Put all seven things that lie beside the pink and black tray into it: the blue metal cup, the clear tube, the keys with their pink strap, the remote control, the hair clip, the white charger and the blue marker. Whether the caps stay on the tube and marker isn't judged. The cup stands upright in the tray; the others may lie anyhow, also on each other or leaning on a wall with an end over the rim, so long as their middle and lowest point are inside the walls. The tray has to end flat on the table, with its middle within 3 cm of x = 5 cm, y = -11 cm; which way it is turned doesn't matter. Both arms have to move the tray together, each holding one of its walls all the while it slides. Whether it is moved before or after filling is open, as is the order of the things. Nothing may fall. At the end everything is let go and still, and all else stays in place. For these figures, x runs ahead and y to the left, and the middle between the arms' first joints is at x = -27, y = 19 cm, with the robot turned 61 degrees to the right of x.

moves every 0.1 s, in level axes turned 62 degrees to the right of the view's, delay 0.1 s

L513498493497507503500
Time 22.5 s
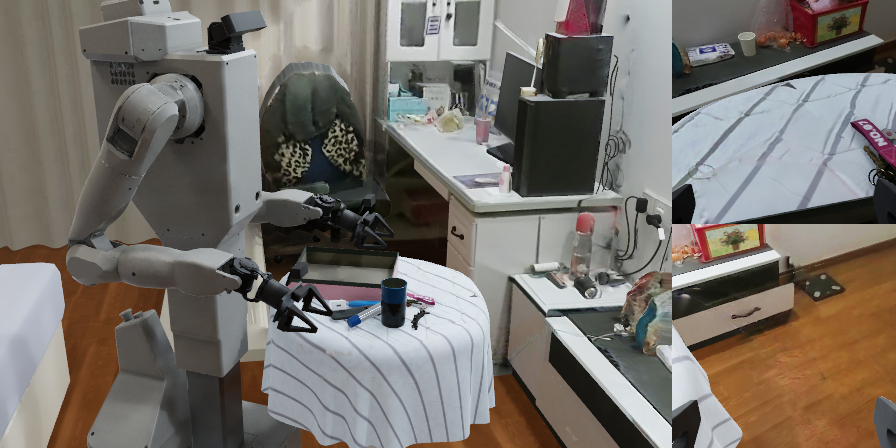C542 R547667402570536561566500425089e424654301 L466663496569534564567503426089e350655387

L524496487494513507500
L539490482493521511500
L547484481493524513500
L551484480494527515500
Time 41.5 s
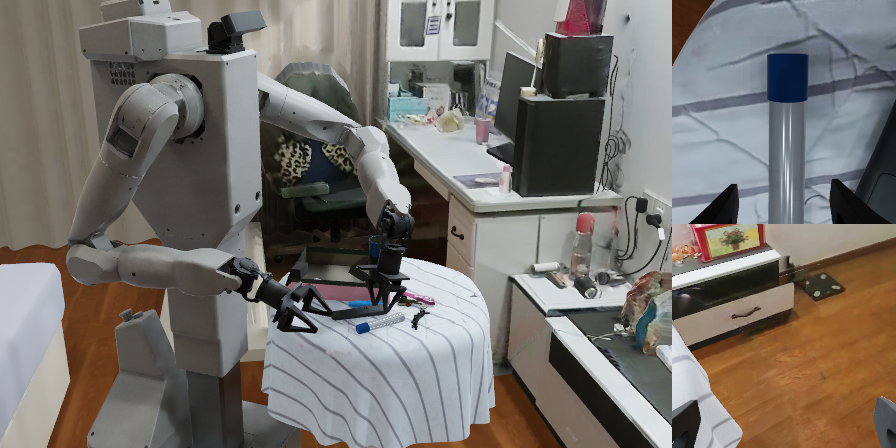C542 R547667402570536561566500425089e424654301 L522682454501598480400500494046e421609499

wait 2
L500512499
L499524498
L499531497
L497532495
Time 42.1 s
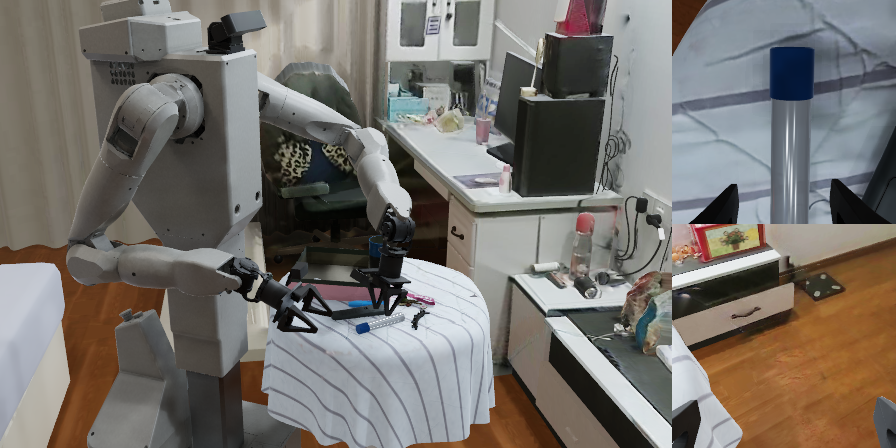C542 R547667402570536561566500425089e424654301 L523686455502598480400501493046e421611499

L499521495
L501511497
L501504498500500500460
L502502499501500499460e499505497
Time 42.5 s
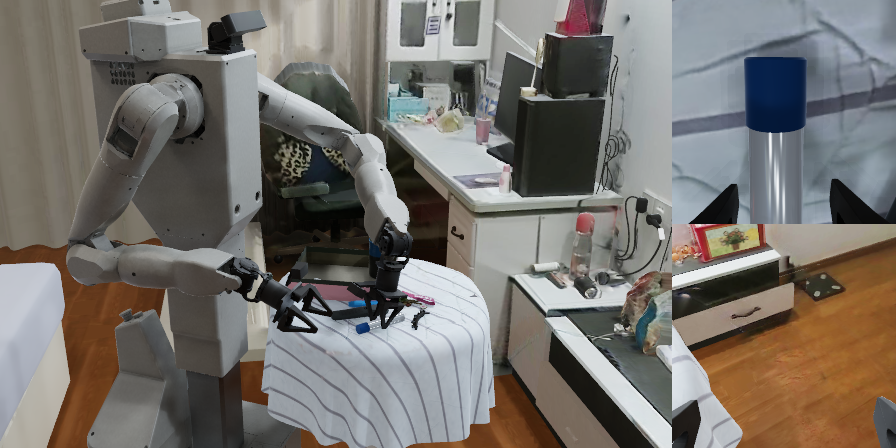C542 R547667402570536561566500425089e424654301 L521694453500598480400499494038e421614496

L502501499500500499469e499504497
L500501497500500500477
L499501497500500500477
L500500498500500500477
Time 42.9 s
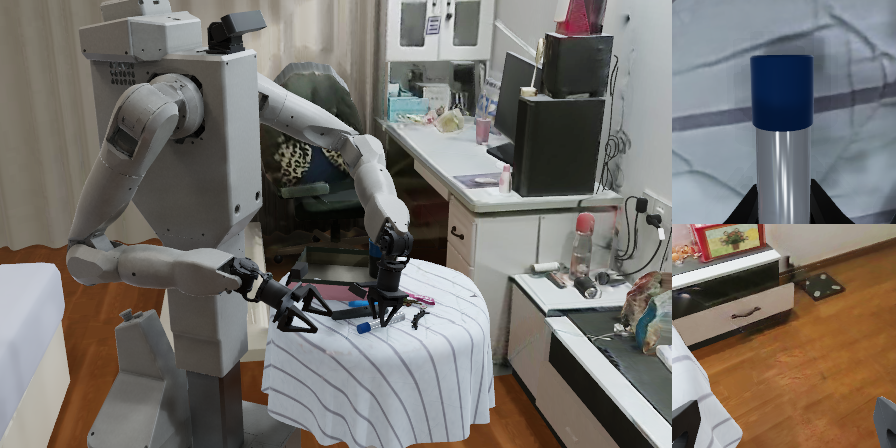C542 R547667402570536561566500425089e424654301 L522694454502598481400501494023e420615496

L500480499
L501460499
L502449500
L506448506
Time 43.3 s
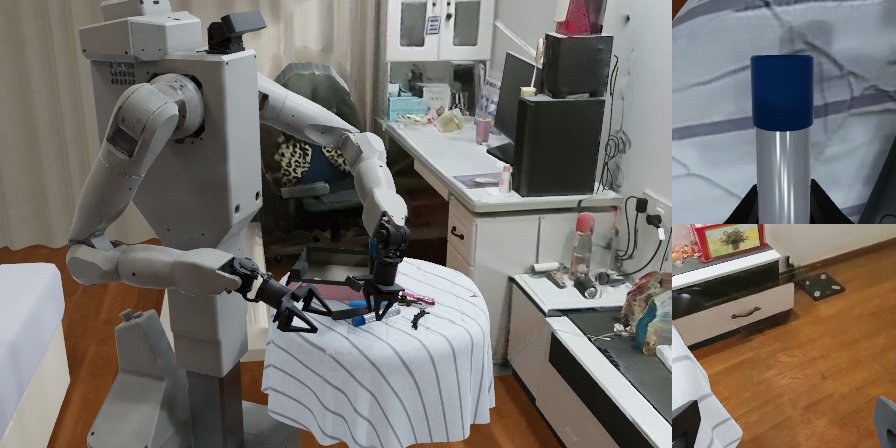C542 R547667402570536561566500425089e424654301 L521686451500598480400499495023e421613497

L502470507
L499491504
L497501501e497504499
L497503500
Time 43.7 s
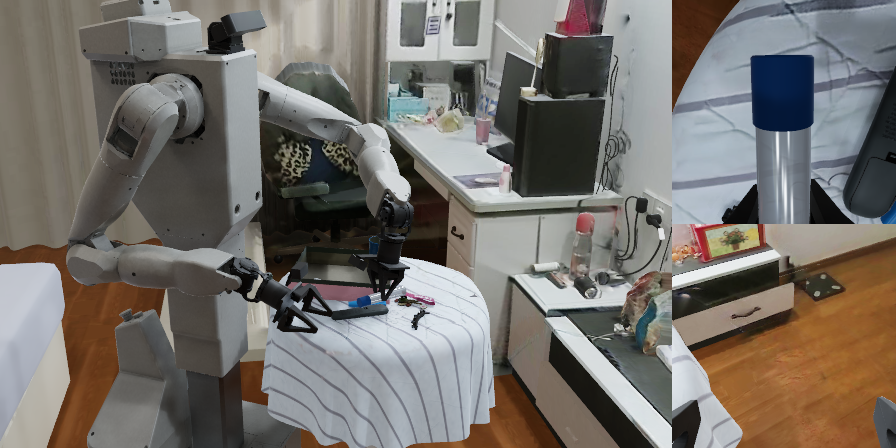C542 R547667402570536561566500425089e424654301 L523675453502598481400501494023e421608500

L498503500
hold
L500499502
hold
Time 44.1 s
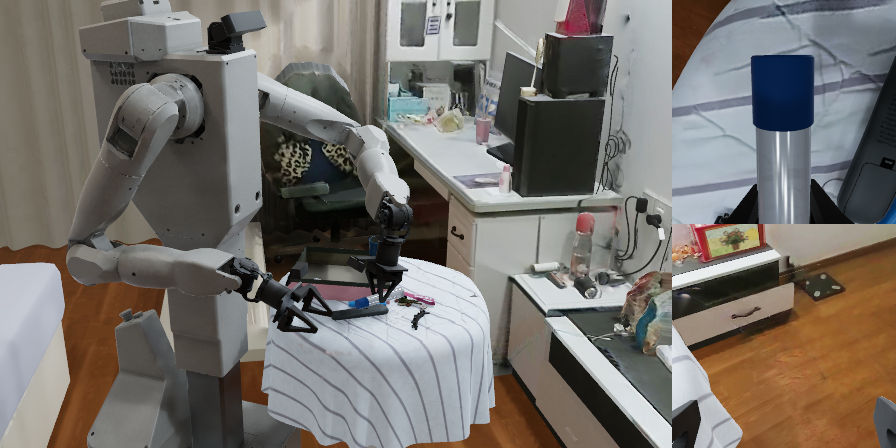C542 R547667402570536561566500425089e424654301 L522676453501598481400500494023e420609500

hold
hold
hold
L484493499500497500490
L468486499500494500490
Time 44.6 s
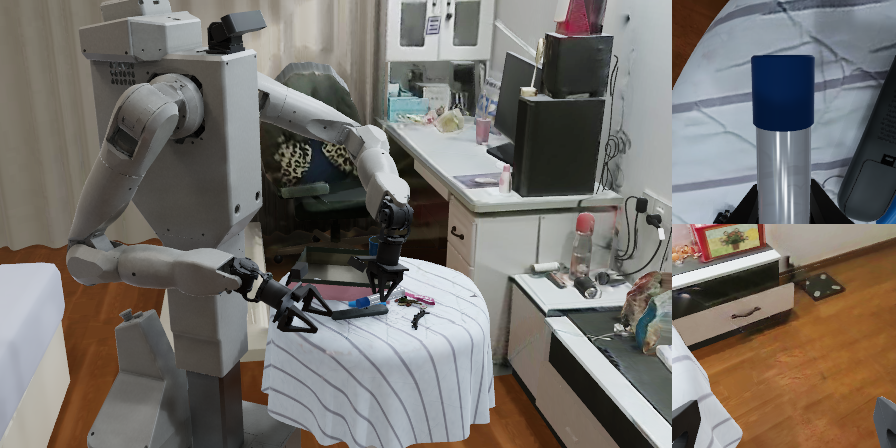C542 R547667402570536561566500425089e424654301 L522675453502598481400500493023e418609501

L449488501499492500490
L460496504499493501490
L451499504500492501490
L442500500500489500490
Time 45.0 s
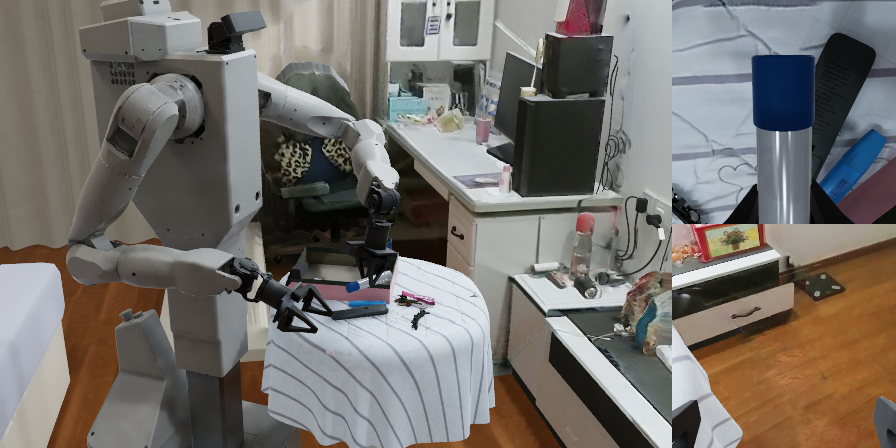C542 R547667402570536561566500425089e424654301 L505671455504598482402500481023e401608506

L426499496499488500490e425503506
L418503501499486501490e416501502
L415506502500485501490e411497498
L411505501500484501490e407490495
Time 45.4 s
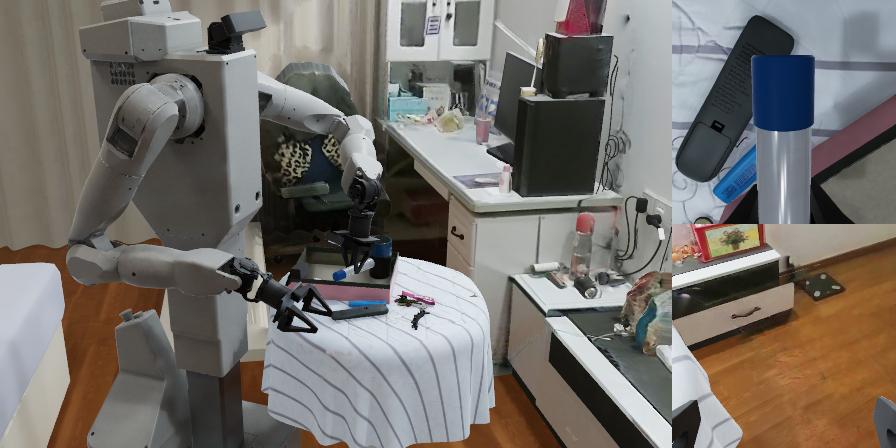C542 R547667402570536561566500425089e424654301 L485670453507598481405501469023e383608507

L407502499500484501490e403483491
L403502499500483501490e398474486
L396502499500482501490e393463481
L395510498500482502490e395456477
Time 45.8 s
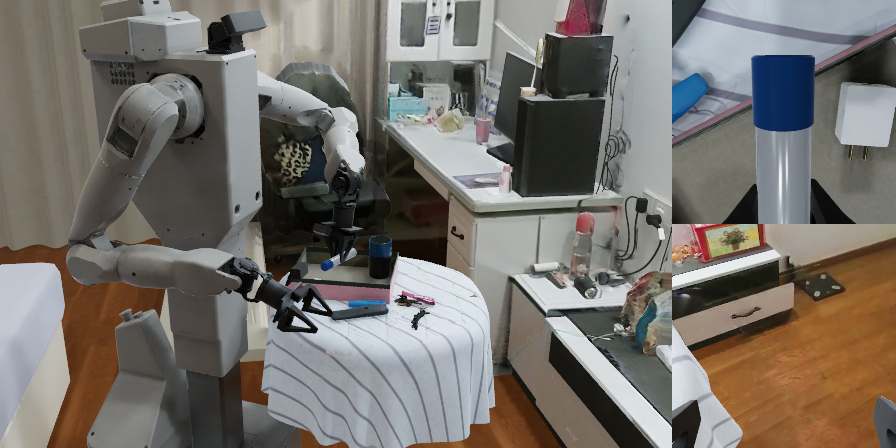C542 R547667402570536561566500425089e424654301 L461671454511598482411502454024e356603505

L392517498500481502490e397448474
L411535498500485502490e421465476
L430552498500489503490e445482478
L450557497500492503490e466497482
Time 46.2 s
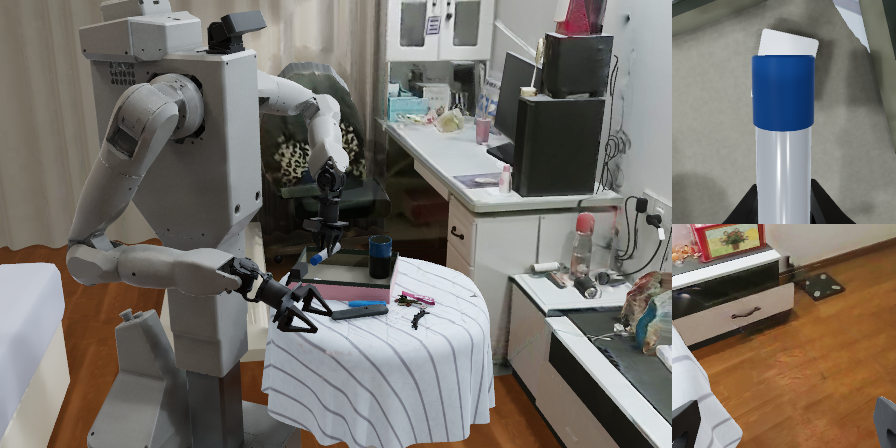C542 R547667402570536561566500425089e424654301 L443676454513598484417502444024e338597501

L468556495499496502490e483509486
L481541496e493510491
L492521496
L501505495499500500514
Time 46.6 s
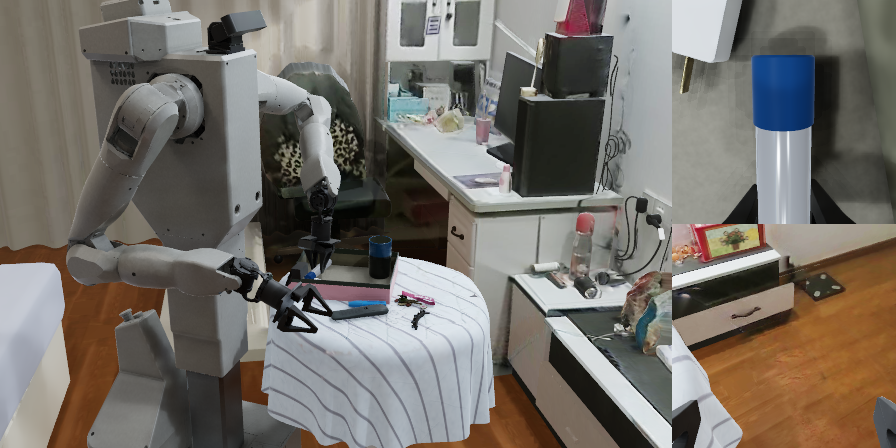C542 R547667402570536561566500425089e424654301 L432693454511598485420499439024e331598496

L504501498500500499510
L503500499500500499509
L502500499
hold
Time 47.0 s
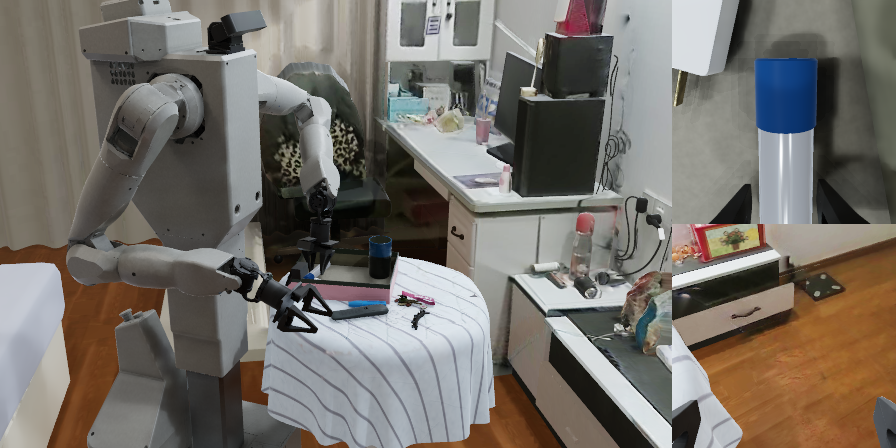C542 R547667402570536561566500425089e424654301 L432693453511598484420500440033e332598496

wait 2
L501483499
L500466499
L506448499500502500500
L511441504501504500500
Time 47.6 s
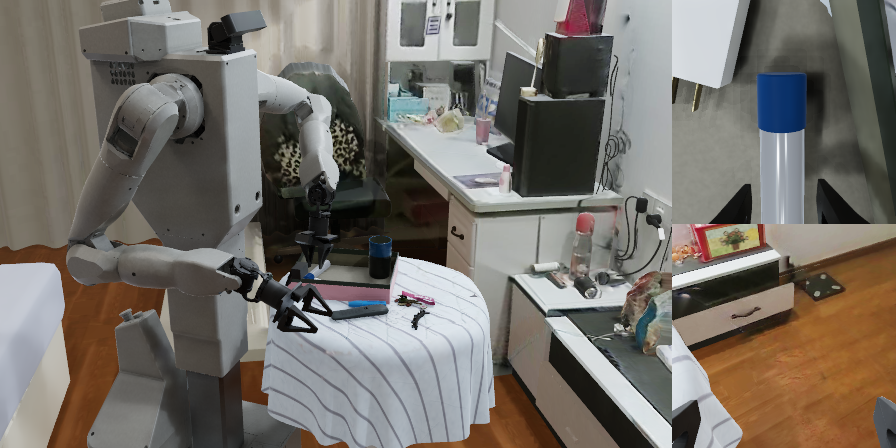C542 R547667402570536561566500425089e424654301 L433685451511598483420499440033e332597497

L538459504501513499508
L559480501502520498508
L578495497501525498511e578549515
L587496493500529498507e592550513
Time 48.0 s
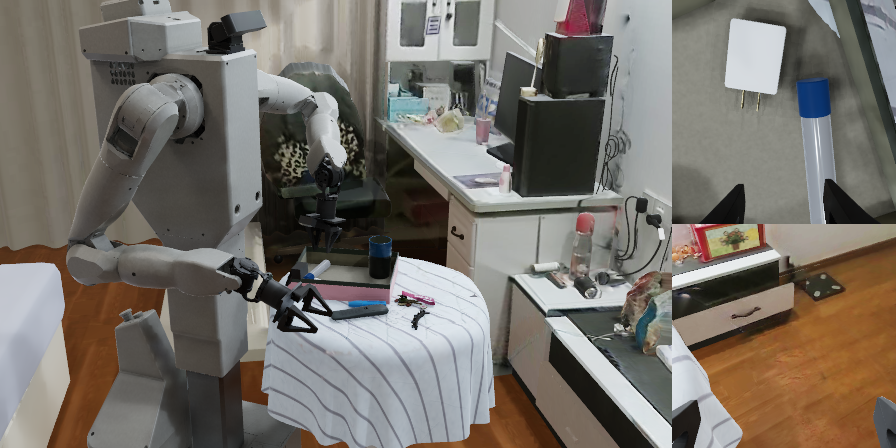C542 R547667402570536561566500425089e424654301 L443672453508598483412499452041e340597501

L594497494500531499510e602544511
L601498495501534499507e613539508
L609497494501537499511e623533505
L617496494502540499508e632525500
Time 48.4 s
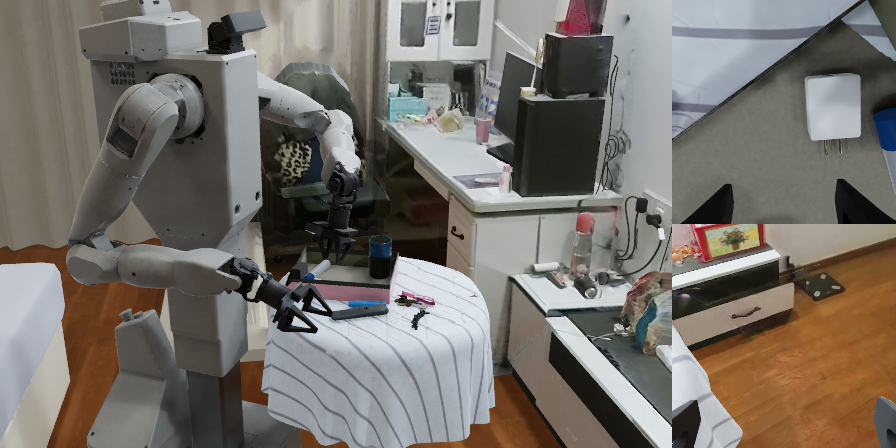C542 R547667402570536561566500425089e424654301 L463672451505598480403500474053e361608504

L614507494502541500508e630521495
L611519494503542500500e627517489
L593526495503537500500e607514487
L575531495503531500500e588511486
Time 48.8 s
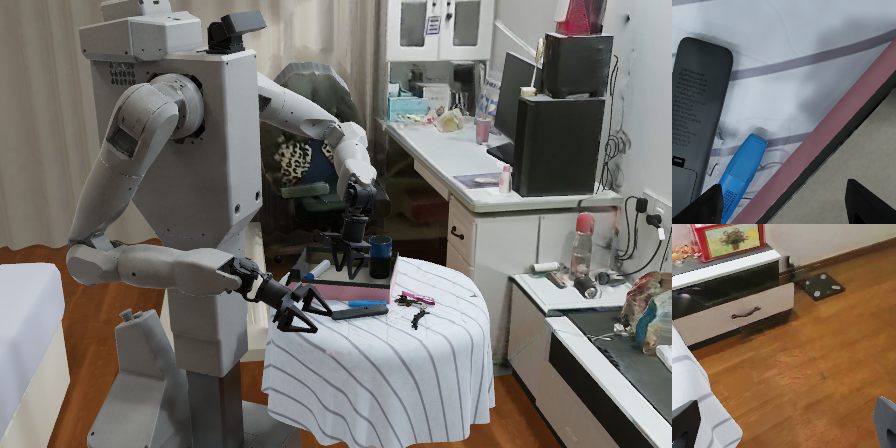C542 R547667402570536561566500425089e424654301 L486676450500598479400501504061e386615503

L555524496503523500500e565507488
L535514497502514500500e542503492
L517503498501506500500
L502498500
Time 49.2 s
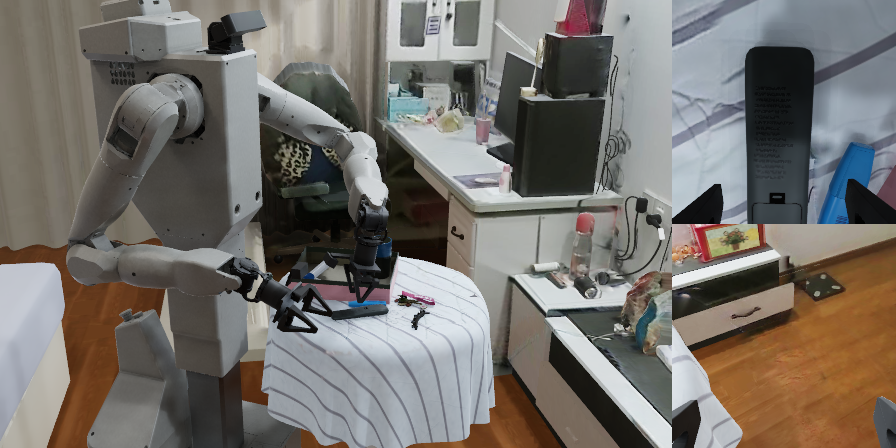C542 R547667402570536561566500425089e424654301 L501682448497598481403501525061e402617500

L499499504
L498500503
L498500503
L498500503
L499500502
hold
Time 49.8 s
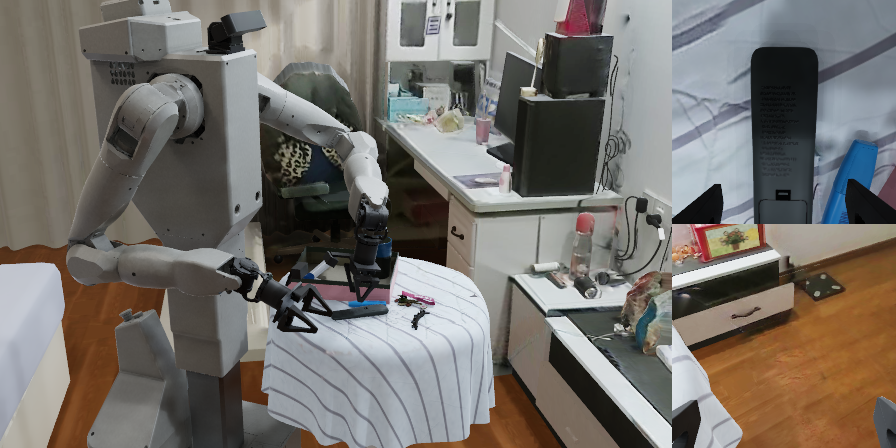C542 R547667402570536561566500425089e424654301 L500682449496598482403501525061e403617500

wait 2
L499512494500500500493
L499523490500501500493
L499529492500501500495
L500530491
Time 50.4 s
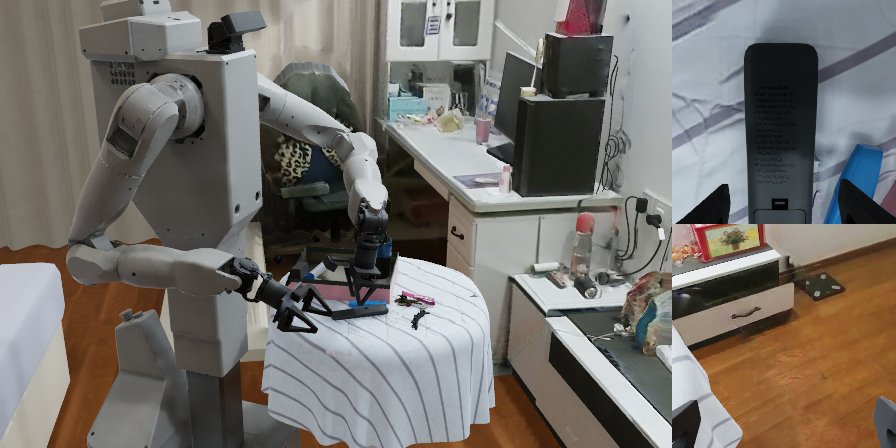C542 R547667402570536561566500425089e424654301 L500686449496598483403500525054e403618500

L501520495
L501512498
L501504498500500500460
L502502498500500500460
